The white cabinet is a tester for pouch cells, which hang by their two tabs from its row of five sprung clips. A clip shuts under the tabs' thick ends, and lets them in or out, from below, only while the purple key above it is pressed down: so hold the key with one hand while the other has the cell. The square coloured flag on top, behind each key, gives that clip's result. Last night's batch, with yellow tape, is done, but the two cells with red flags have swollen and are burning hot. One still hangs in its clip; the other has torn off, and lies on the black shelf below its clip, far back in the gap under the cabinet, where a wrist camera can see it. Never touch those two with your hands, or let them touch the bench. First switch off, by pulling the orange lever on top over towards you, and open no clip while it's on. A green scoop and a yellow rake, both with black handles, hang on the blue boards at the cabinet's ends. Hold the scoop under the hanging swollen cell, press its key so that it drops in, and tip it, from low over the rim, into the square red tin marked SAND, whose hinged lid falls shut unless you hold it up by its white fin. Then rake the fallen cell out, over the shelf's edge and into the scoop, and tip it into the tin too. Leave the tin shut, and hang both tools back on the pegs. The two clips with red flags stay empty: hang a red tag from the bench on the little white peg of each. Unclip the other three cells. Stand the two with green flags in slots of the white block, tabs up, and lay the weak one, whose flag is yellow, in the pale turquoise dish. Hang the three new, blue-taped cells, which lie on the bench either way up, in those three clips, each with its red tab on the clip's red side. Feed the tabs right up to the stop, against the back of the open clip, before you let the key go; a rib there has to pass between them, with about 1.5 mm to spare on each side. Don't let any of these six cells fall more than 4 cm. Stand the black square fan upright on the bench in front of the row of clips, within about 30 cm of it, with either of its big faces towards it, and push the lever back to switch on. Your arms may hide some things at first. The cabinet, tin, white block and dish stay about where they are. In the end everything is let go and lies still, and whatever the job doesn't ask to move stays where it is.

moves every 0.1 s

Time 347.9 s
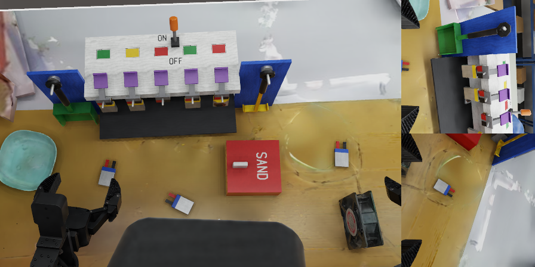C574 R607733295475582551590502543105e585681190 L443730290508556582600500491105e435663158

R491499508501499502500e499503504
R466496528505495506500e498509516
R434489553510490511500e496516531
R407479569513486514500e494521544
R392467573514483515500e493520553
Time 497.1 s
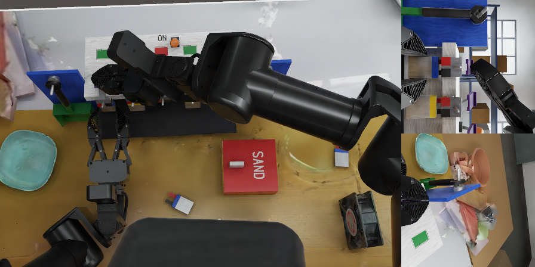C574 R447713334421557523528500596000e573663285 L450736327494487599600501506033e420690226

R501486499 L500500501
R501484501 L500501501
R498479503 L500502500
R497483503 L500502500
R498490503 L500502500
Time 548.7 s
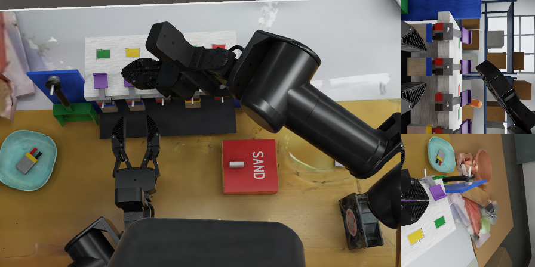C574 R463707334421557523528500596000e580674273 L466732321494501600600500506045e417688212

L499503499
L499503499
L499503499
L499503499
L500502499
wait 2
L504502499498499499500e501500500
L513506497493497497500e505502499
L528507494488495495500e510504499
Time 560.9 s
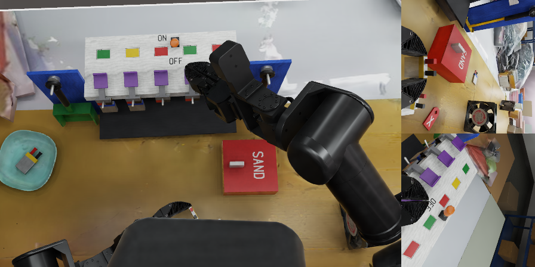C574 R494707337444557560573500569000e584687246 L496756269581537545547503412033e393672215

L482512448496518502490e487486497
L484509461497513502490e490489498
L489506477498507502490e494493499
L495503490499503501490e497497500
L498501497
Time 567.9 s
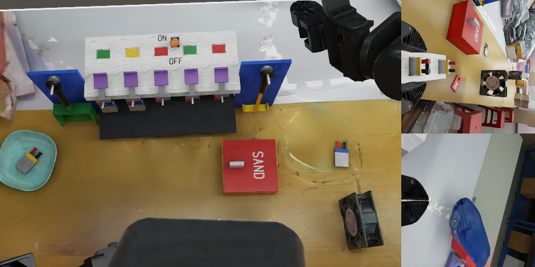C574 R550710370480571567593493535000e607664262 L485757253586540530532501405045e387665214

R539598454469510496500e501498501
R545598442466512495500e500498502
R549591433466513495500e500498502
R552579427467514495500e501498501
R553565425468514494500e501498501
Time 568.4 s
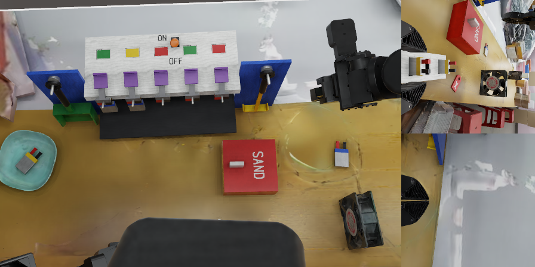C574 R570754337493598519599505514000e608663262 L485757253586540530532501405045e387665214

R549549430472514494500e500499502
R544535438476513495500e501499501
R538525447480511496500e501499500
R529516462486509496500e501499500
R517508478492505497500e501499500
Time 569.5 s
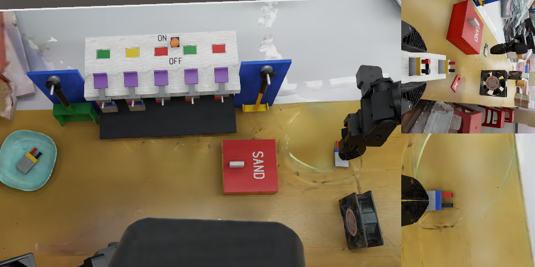C574 R588768309498598483600500492003e608662263 L485757253586540530532501405045e387665214

R500504498500499500540
R498505498500499500539
R499506498500499500521
R499506498500499500509
R500506498
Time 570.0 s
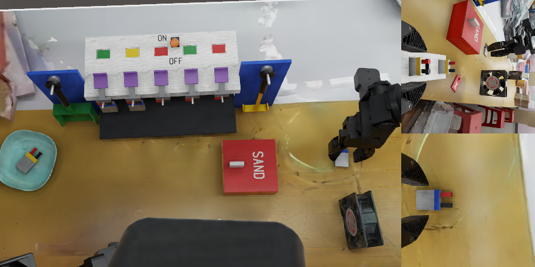C574 R588771308499599483600500494044e608663263 L485757253586540530532501405045e387665214

R499507498
R500509498
R500510498
R499510498
R499506499
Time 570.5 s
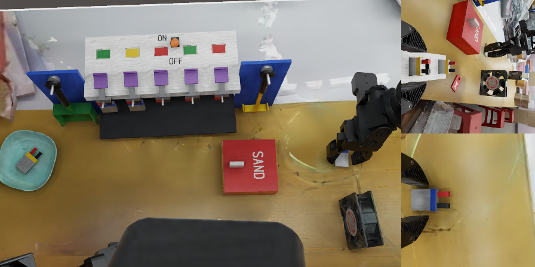C574 R588775307499599483600500494044e606664263 L485757253586540530532501405045e387665214

R499503499
hold
hold
R500501500500500500460
R500500500500500500460
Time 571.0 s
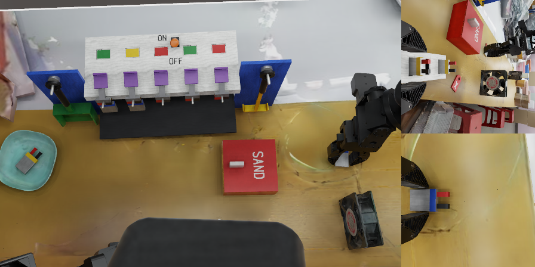C574 R588775307499599483600500494035e606664263 L485757253586540530532501405045e387665214

R500500500500500500464
R500500500500500500468
R500500500500500500468
R500500500500500500468
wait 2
R500494500
R500488500
R500485501
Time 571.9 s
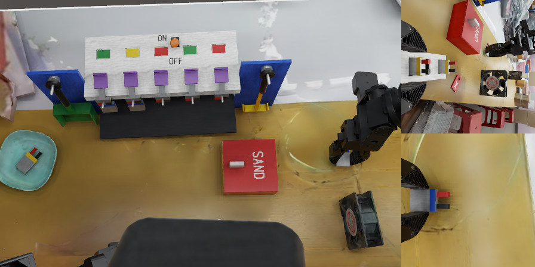C574 R588772307499598483600500494033e607663263 L485757253586540530532501405045e387665214

R500484501
R500484500e509490500
R500485500e509490500
R502491501
R500497501
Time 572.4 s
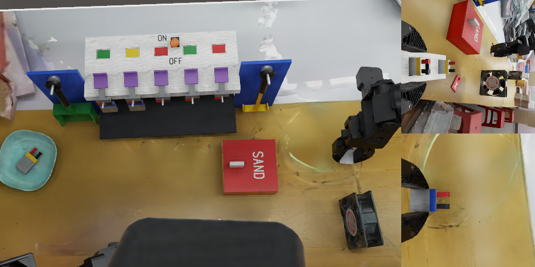C574 R588766307499598483600500494033e611660262 L485757253586540530532501405045e387665214

hold
hold
R501502504502497497490e499501500
R503509514509492489490e499506495
R498511527519488482490e498511490
R482504535526485482490e498515485
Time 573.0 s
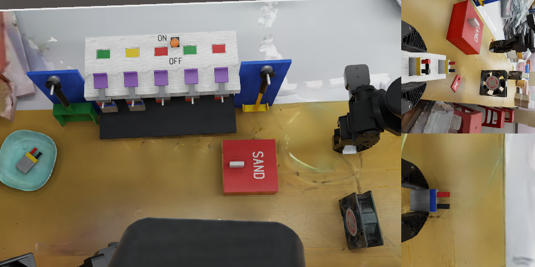C574 R590769316521598503598479504033e610663259 L485757253586540530532501405045e387665214

R467490538529486485490e498515484
R458480532527490491490e497513486
R465482519518494497490e498508490
R483492505507497500490e500504495
R497498500
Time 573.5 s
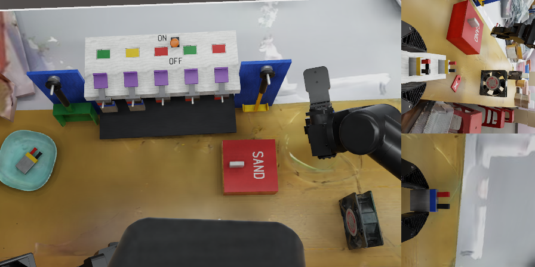C574 R578763328531588535593465507033e609667254 L485757253586540530532501405045e387665214

hold
hold
hold
R499500502501500500490e499501499
R495503503505500499490e498505496
R488505503510499498490e496509492
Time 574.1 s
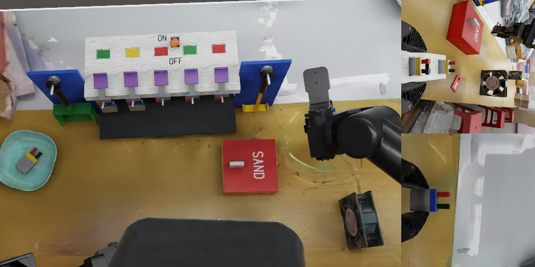C574 R578762330532585541593463504033e609668253 L485757253586540530532501405045e387665214

R479506500514498499490e494513487
R469503497517497500490e493515483
R460498493519497503490e492516481
R451492489520496506490e492516479
R449485484519495508490e492515478
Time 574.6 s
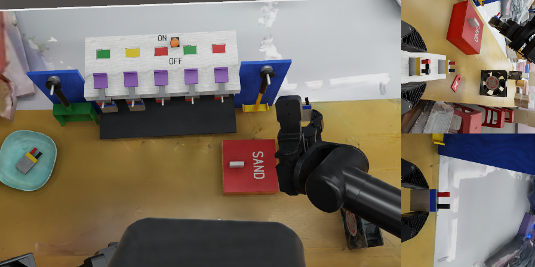C574 R561759331528566570594465496033e605675245 L485757253586540530532501405045e387665214

R448480480517495510490e493513478
R454479479515497511490e494511480
R463482482511498510490e494508485
R477489486506498506490e497505490
R491496493502499502490e499502496
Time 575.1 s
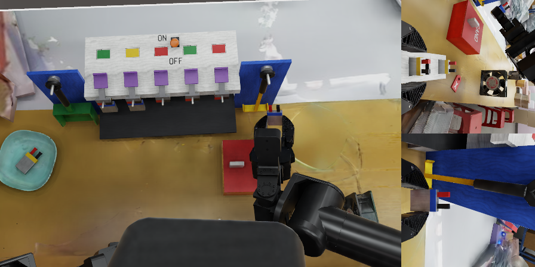C574 R543750325516552584598479494033e602680238 L485757253586540530532501405045e387665214

R498500497
hold
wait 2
R492501501502500502490e494504499
R470502502508499505490e478515497
R442501499514496509490e458525493
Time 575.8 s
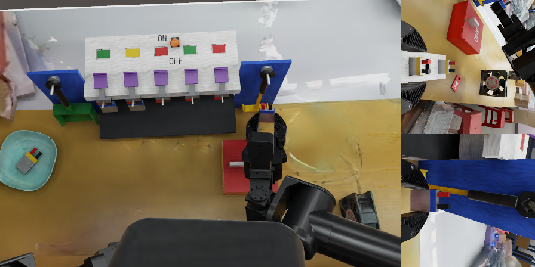C574 R535748327513544589599484494033e597683237 L485757253586540530532501405045e387665214

R416498488517492512490e444529489
R406489478518490513490e439526488
R411484472516489512490e445518489
R439487477510491507490e463510492
R475497489504496502490e485504496
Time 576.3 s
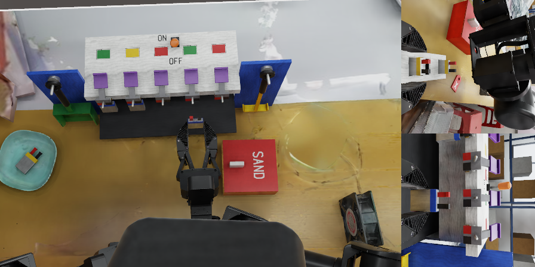C574 R497741319493520598600501507033e573693233 L485757253586540530532501405045e387665214

R497501498
hold
hold
hold
L497496513500499500500e498498503
L491486546502496501500e494493511
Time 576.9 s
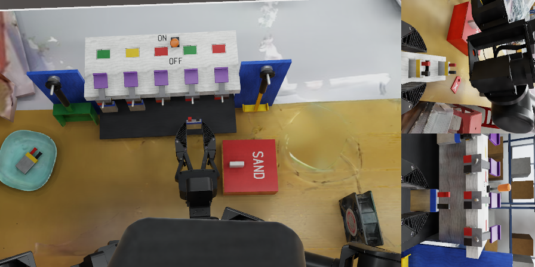C574 R496742319492519598600501508033e573693233 L484757257586541531534500406045e386664216

L483468586504494500500e489487520
L480444612505493498500e486481527
L480422618506493496500e484476529
L487406604506496493500e485473527
L494403581505500492500e487473522
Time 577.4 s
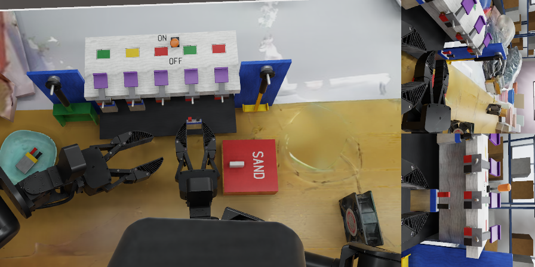C574 R496742319492519598600501508033e573693233 L478725306585533541543501410045e380655227

L499416555504502494500e490477516
L501443530503502496500e494484509
L501475511e497493503
L500495502
hold
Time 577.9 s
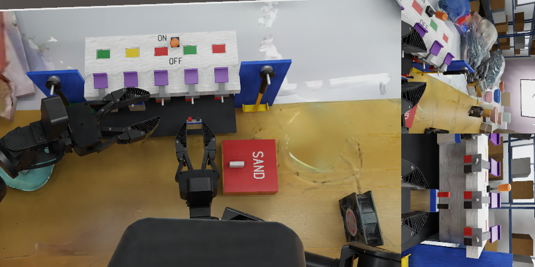C574 R496742319492519598600501508033e573693233 L478706317587528540542501409045e378649231

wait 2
L501499503500499500500e500500501
L503499512499495500500e502503504
L507497523497490499500e504506508
L512496530496487498500e506509513
L515497534495485499500e508511517
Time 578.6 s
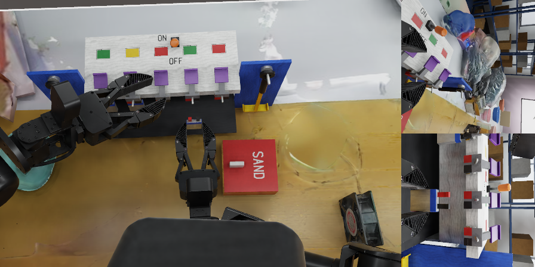C574 R496742319492519598600501508033e573693233 L481706328579530553556497417045e380652235

L517500533493485500500e510511521
L520500529492485501500e512510524
L521502523492487504500e513509526
L523502514492490506500e514507528
L522502507493492508500e514504528
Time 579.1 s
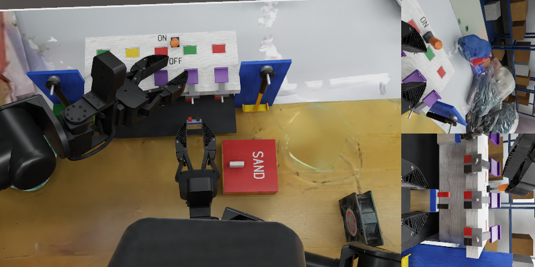C574 R496742319492519598600501508033e573693233 L489709340561544566576491436045e386656246

L521501501495494509500e514502527
L519500497496496510500e513501525
L515499494497498509500e511499521
L511497495499500507500e508499516
L506498496499500505500e505499509
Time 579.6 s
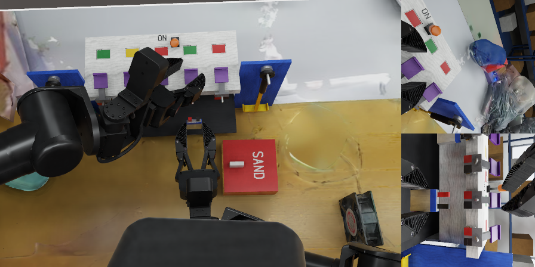C574 R496742319492519598600501508033e573693233 L496710338549557566581500441045e392656256

L504499498e503500505
L502498500
hold
hold
hold
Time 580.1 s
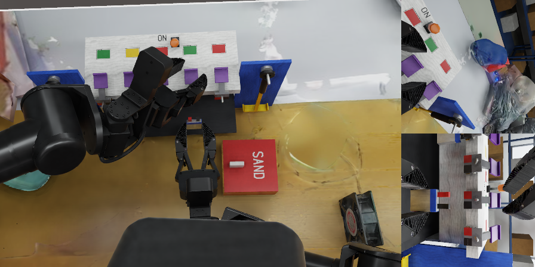C574 R496742319492519598600501508033e573693233 L496709338548557566581500441045e393656257

R499500504 L500502500500500500460
R499499508 L500503500500500500460
R498498511 L500504501500500500464
R498498512499500500490 L500505500500500500483
R498498512 L500508500
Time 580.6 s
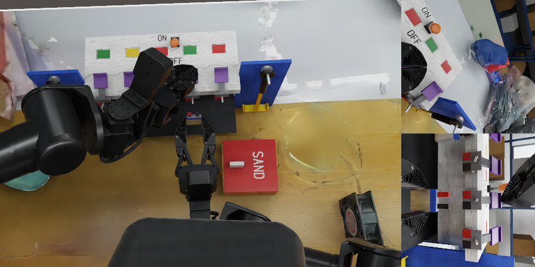C574 R496742322492520598600501508033e572693235 L496711338548557566581500441000e393657257

R498496512 L500511501
R499497512 L500512502
R499498511499501500490 L500511503
R499499508 L499511502
R498497508 L499511501
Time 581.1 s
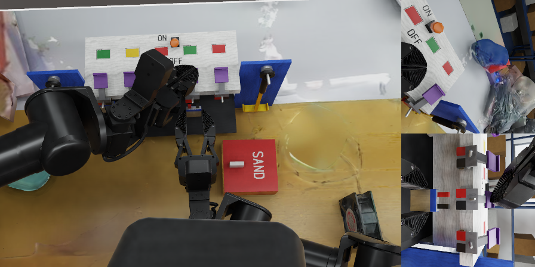C574 R496741327493521598600501507033e572692237 L496714340549557567580500441000e394658257

R498497508e499498510 L499511501
R499498508e499498511 L499512500
R498498506 L499511499
R499499502 L498509498
L498507497
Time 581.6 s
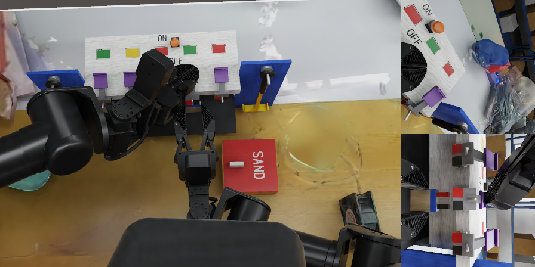C574 R496741329493521598600501507033e572692240 L497716341549556567581500441000e395659257

R499497501 L499507497
R499495501 L499507497
R499495501 L498507497
R499495501 L498507497
R500495501 L498507497
